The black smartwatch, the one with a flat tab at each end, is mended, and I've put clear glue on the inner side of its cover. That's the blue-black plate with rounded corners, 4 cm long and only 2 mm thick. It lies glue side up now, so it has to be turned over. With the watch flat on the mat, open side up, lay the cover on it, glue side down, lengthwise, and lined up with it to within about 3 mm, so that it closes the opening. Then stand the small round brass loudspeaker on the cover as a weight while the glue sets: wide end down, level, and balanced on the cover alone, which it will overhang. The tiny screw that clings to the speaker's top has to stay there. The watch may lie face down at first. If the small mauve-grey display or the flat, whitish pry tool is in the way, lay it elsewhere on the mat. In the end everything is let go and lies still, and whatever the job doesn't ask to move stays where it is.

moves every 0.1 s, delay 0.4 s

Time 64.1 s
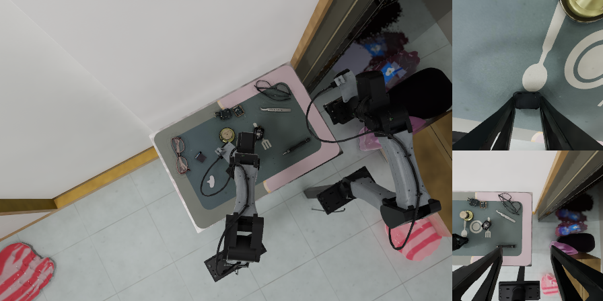C583 R586762321476588541586500550075 L518822274499600501570500572040

R465514477506483525500 L501486507506501500500
R459516473506478528495 L501472507507500498500
R455517470506475529495 L502458508509498496500
R454517468505472529494 L503451512516494488500
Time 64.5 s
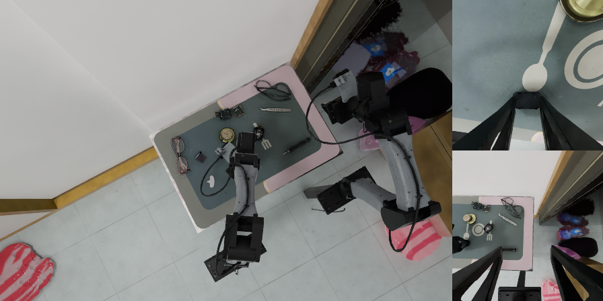C583 R584762321470584545585503552075 L518822274499600501570500572040

R455517466504470528495 L505451518522490481500
R455517464504468527494 L508460514524488475500
R455517462504466526500 L512471507522489472500
R458516461503466524495 L515478502520491470500
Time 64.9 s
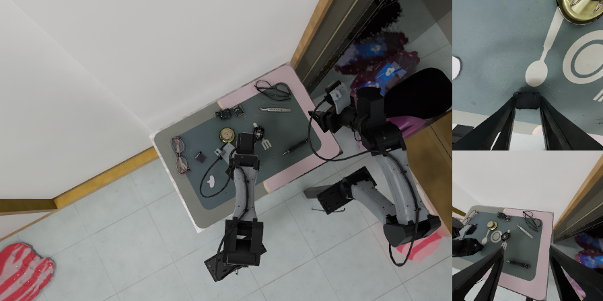C583 R572766317441565547571516568070 L517817274499600503569498572040

R461517460501466521500 L517477503520493468500
R466520462499467518500 L518474503521495467500
R469521464498469515500 L519472503522497467500
R473521465498470513495 L519470502523501467500
